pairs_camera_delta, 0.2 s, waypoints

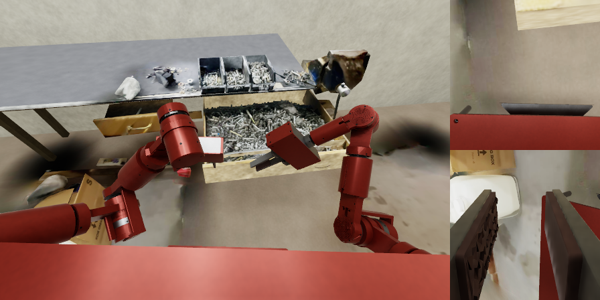R 103 51 594, -70 43 57, 71 45 54, 22. L -84 45 593, 1 34 94, 100 2 -2, 94. Base. Head 0 51. Camera 485, -1 -61 -79

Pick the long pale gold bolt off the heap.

R: position x=+0 y=+0 z=+0 rotation rx=-0.3 ry=+0.0 rz=+0.0 grip=-1 | L: position x=+0 y=+0 z=+0 rotation rx=+0.0 ry=+0.3 rz=+0.0 | base forward=+25 left=-15 turn_left=+1.1 | head pan=+0.0 tilt=-0.2
